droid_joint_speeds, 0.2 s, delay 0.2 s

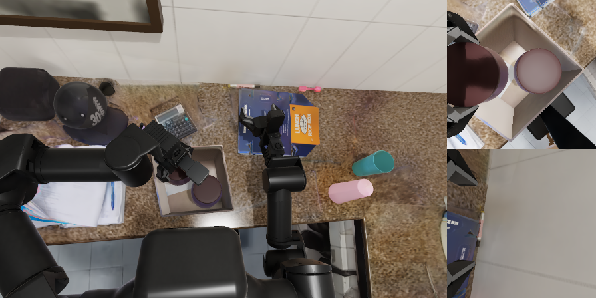R joints 0 -8 -1 -117 -8 41 6, 565 -228 172, 95 15 -26, 15 -99 -1, 107. L joints -79 40 -88 -131 -1 50 -82, 331 49 198, -9 -12 -99, -76 64 -1, 92. Camera 161 -7 992, 27 -11 -96, -3 -99 11

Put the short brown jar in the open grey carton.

[0.00, 0.00, 0.00, 0.00, 0.00, 0.00, 0.00, 0.00, 0.19, -0.02, -0.17, 0.16, -0.13, -0.13, 0.22, 0.31]
